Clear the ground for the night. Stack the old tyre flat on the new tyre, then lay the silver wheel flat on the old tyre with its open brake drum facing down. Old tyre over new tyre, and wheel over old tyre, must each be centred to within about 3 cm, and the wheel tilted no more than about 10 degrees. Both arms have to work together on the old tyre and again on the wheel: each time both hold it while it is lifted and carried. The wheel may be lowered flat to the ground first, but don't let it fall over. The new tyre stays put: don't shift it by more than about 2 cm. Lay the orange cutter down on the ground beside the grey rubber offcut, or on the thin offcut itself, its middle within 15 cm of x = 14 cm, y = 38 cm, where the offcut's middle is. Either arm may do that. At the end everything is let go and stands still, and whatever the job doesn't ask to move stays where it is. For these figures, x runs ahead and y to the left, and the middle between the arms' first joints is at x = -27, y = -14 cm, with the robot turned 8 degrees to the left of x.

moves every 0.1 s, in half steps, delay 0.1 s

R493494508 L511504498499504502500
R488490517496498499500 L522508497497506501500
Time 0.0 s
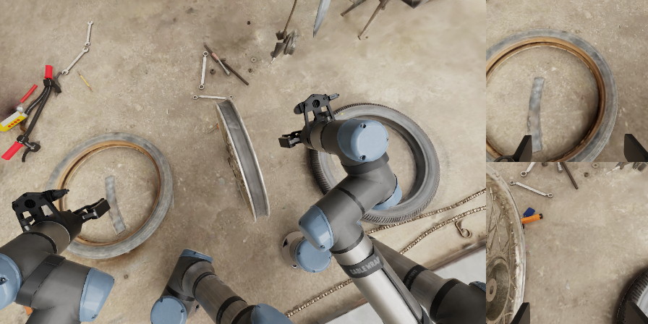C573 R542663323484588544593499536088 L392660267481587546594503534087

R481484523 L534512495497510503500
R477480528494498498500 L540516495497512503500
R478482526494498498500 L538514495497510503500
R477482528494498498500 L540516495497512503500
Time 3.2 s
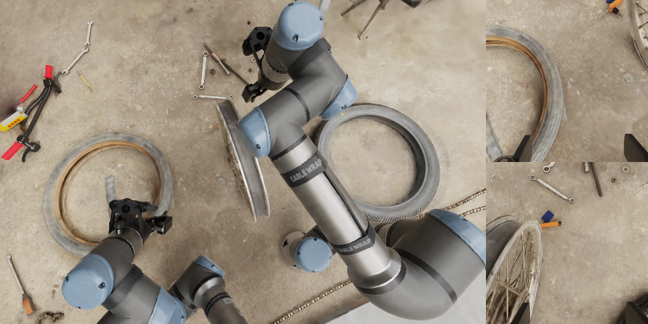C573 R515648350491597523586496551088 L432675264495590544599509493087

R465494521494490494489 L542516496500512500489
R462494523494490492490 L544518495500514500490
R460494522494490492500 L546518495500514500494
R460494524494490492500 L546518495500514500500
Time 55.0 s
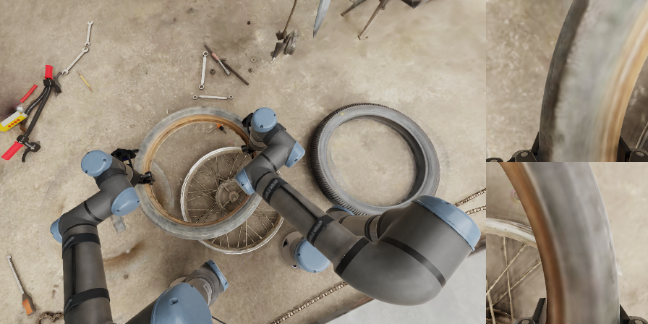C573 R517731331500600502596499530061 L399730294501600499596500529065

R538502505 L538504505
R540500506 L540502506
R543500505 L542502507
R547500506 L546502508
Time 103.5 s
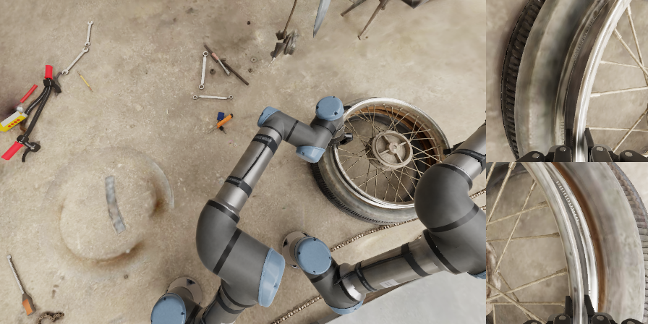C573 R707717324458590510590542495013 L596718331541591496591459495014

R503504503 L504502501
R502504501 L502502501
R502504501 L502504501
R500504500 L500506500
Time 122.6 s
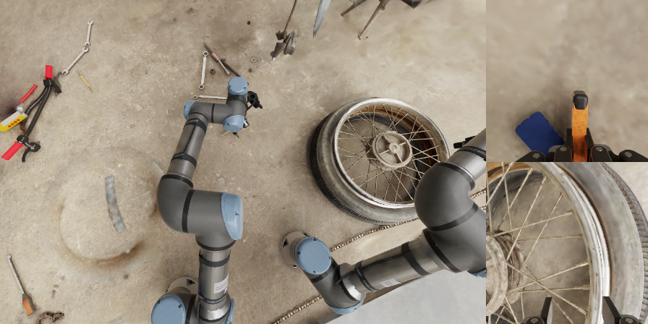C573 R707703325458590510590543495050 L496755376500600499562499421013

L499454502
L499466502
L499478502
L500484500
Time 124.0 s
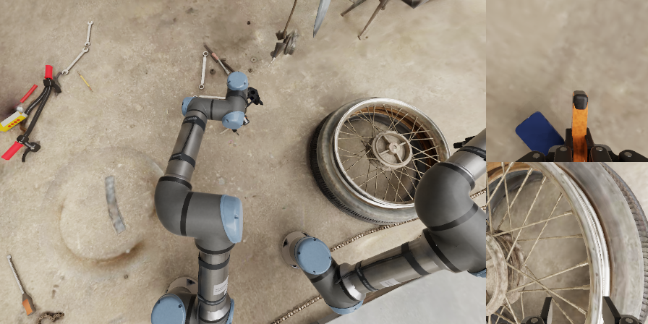C573 R707703325458590510590543495050 L495750376500600500562500422013

L261488474500466500490
L289490473500470500490
L229488445500462500490
L294492454500470500490
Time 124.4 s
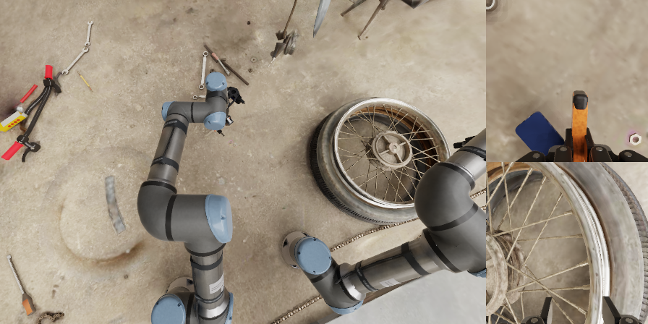C573 R707703325458590510590543495050 L471748373500600500571500430013

L232492417500460500490
L293494430500468500490
L234494383500458500490
L295496403500466500490
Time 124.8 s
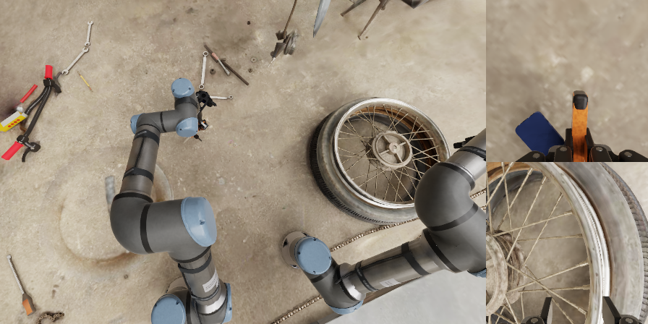C573 R707703325458590510590543495050 L442747365500600500581500441013

L245498351500456500490
L308500378500466500490
L271504327500456500490
L330504363500466500490
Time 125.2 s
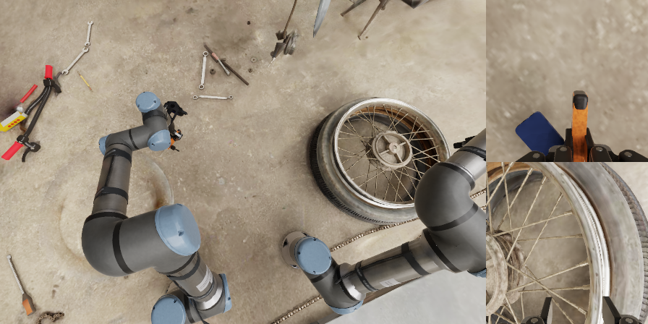C573 R707703325458590510590543495050 L418746351500600500589500454013

L306510313500456500490
L357508353500466500490
L345514311500458500490
L351516287500454500490
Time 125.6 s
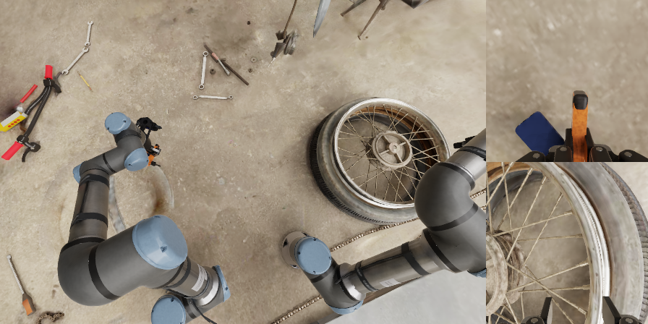C573 R707703325458590510590543495050 L393747330500600500596500471013

L384514325500464500490
L397518319500462500490
L421518336500466500490
L440516364500472500490
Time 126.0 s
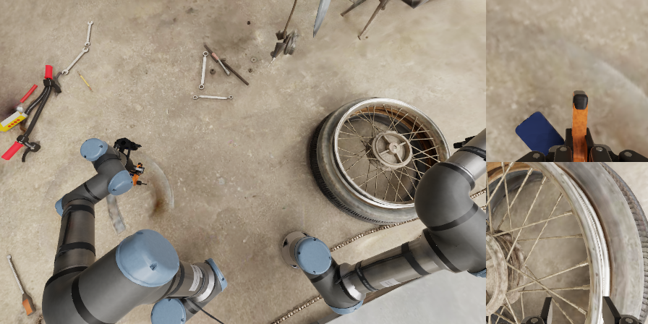C573 R707703325458590510590543495050 L380748310500600500599500485013

L460512403500480500490
L477508441500488500490
L487504470
L495504485
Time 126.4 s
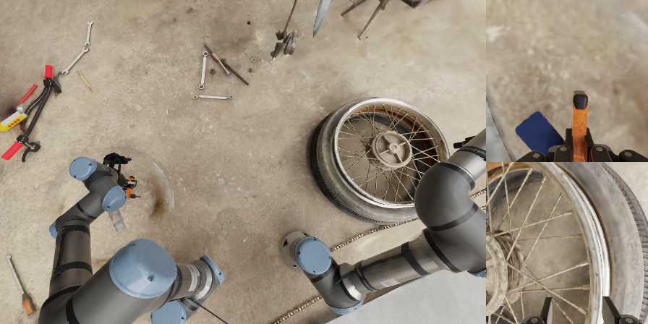C573 R707703325458590510590543495050 L374750296500600500600500495013

L498502495
hold
hold
L501500504
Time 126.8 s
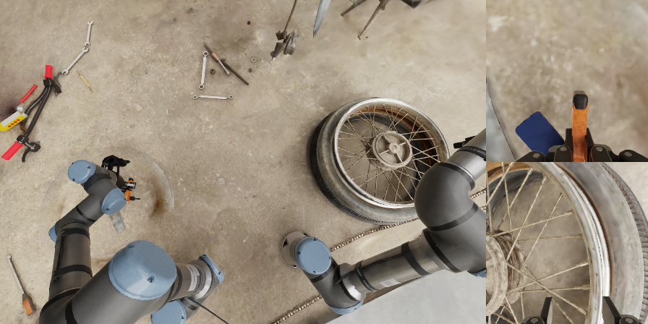C573 R707703325458590510590543495050 L374750295500600500600500496013

L502500505
L502500505
L501500504
L501500504
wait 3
L501506503
L502512501
L502524501
L502532501
L502542501
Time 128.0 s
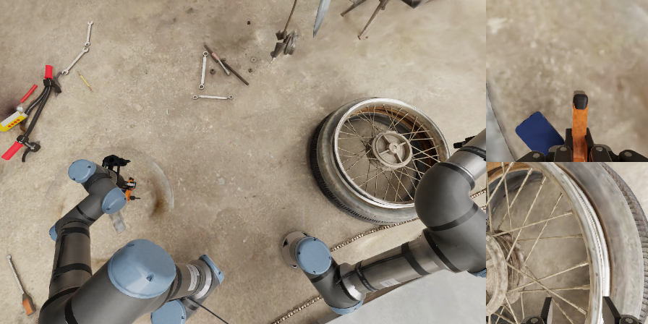C573 R707703325458590510590543495050 L374752295500600500600500496013

L501536498
L501536498
L501536498
L501532498
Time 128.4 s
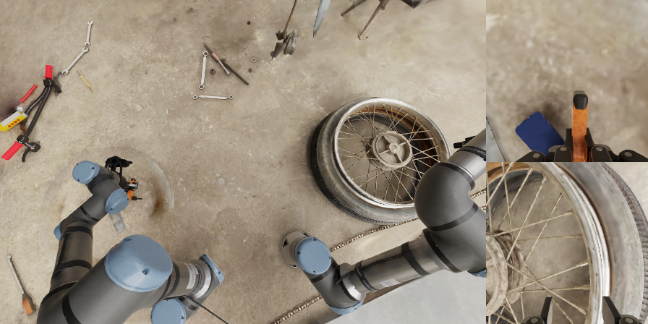C573 R707703325458590510590543495050 L374756295500600500600500496013

L501528498
L500524500
L500518500
L500512500500500500529
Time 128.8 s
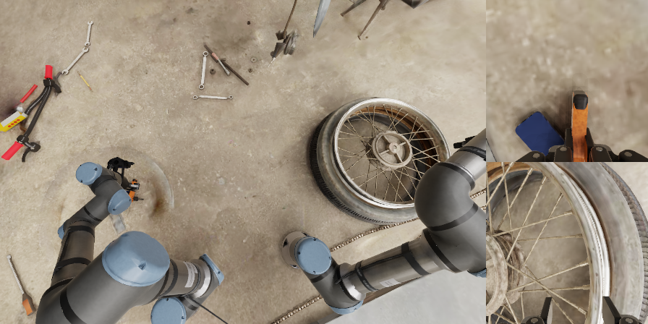C573 R707703325458590510590543495050 L374759295500600500600500496013

L501508498500500500529
L501506498500500500529
L501504498500500500529
L501502498500500500526
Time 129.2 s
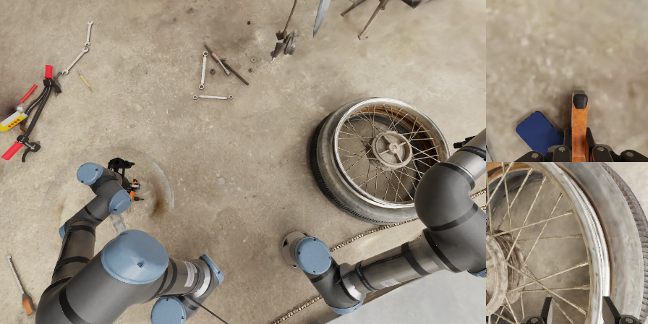C573 R707703325458590510590543495050 L374760295500600500600500496031

L501502498500500500510
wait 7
L500488500
L500476500
L500464500
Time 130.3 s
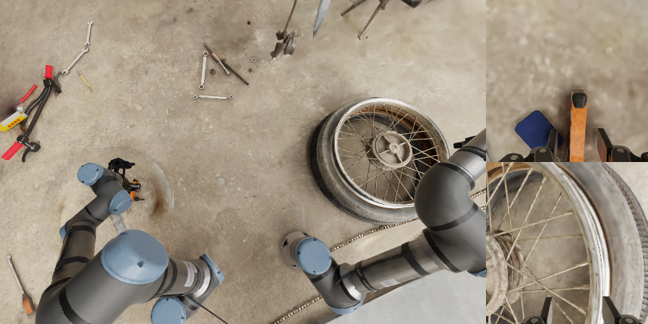C573 R707703325458590510590543495050 L374760295500600500600500495042

L499454502
L499450502
L499448502
L499448502
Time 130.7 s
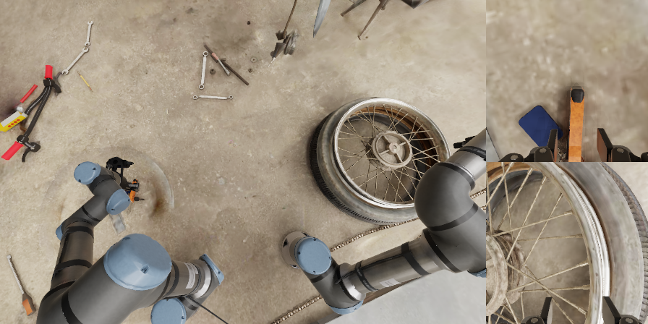C573 R707703325458590510590543495050 L374755295500600500600500495042

L499448502
L499448502
L499448502
L499446502
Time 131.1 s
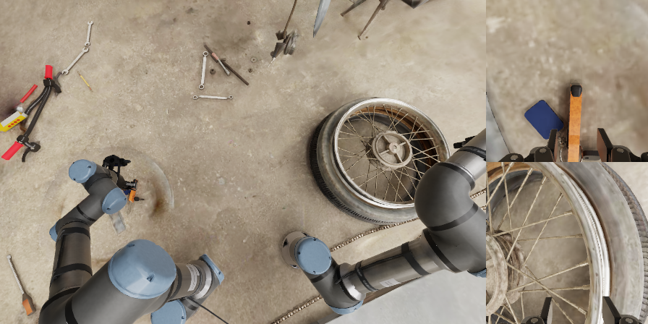C573 R707703325458590510590543495050 L374749295500600500600500495042

L499446502
L499446502
L499446502
L499446502
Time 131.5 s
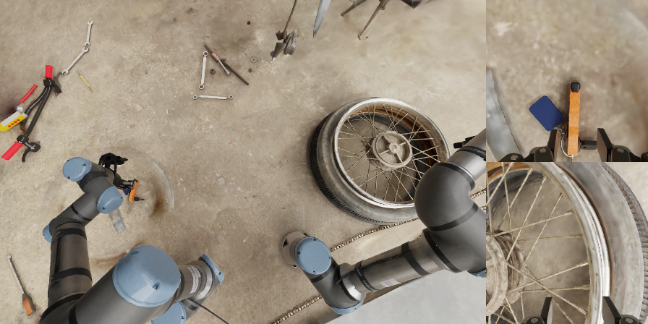C573 R707703325458590510590543495050 L374743295500600500600500495042

L500456500
L500468500
L500478500
L500486500
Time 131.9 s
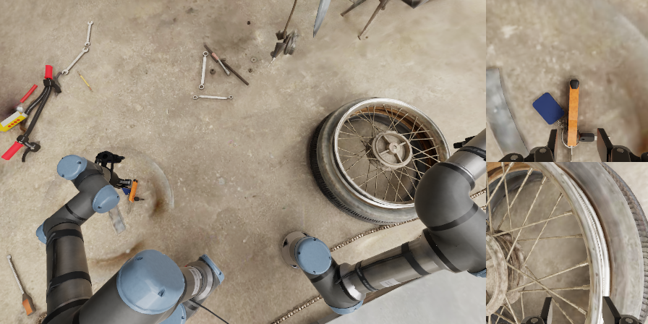C573 R707703325458590510590543495050 L374739295500600500600500495042

L499490502
L499494502
L499494502
L499496502
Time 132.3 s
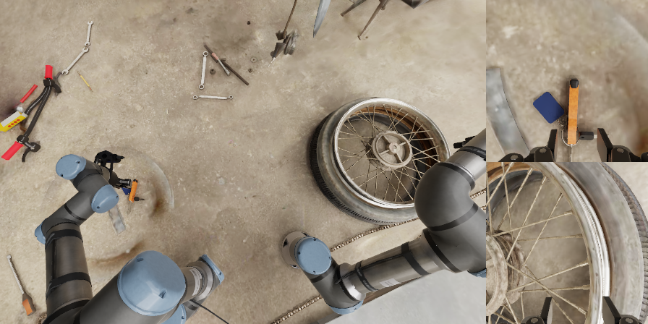C573 R707703325458590510590543495050 L374738295500600500600500495042

L499496502
L499496502
L500496500
hold
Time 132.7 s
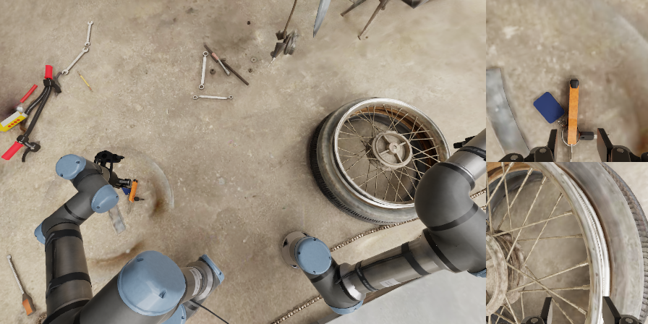C573 R707703325458590510590543495050 L374738295500600500600500495042

hold
hold
hold
hold
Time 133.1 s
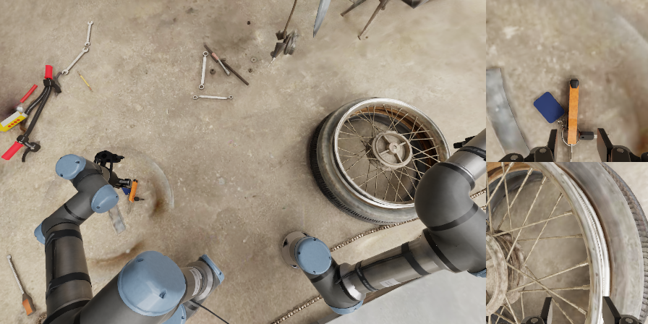C573 R707703325458590510590543495050 L374738295500600500600500495042

hold
hold
hold
hold
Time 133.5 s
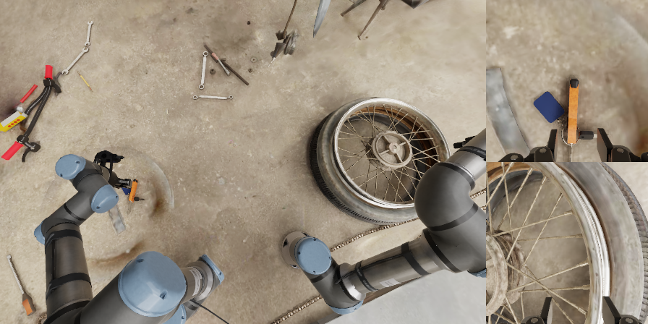C573 R707703325458590510590543495050 L374738295500600500600500495042

done
